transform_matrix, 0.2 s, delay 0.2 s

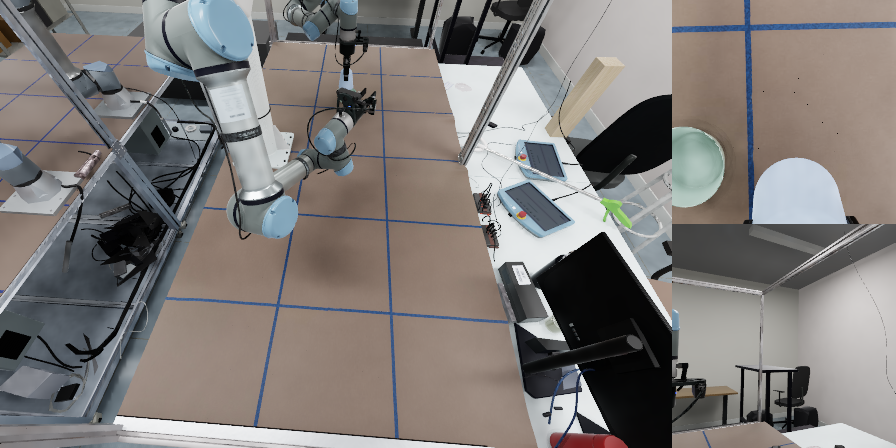R 478 -95 389, 49 87 9, 87 -49 1, 39. L 383 325 228, 1 0 -100, -1 -100 0, 64. Camera 403 -1129 998, -2 57 -82, 100 6 1
right matrix: -0.053 0.870 0.490 0.478 -0.072 -0.493 0.867 -0.095 0.996 0.011 0.089 0.389; gripper: 0.039
left matrix: 1.000 -0.009 0.008 0.383 -0.009 -1.000 -0.001 0.325 0.008 0.000 -1.000 0.228; gripper: 0.064

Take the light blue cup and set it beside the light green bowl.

right matrix: -0.053 0.870 0.490 0.478 -0.073 -0.492 0.867 -0.095 0.996 0.010 0.090 0.389; gripper: 0.040
left matrix: 1.000 -0.011 0.006 0.388 -0.011 -1.000 -0.002 0.323 0.006 0.002 -1.000 0.107; gripper: 0.024
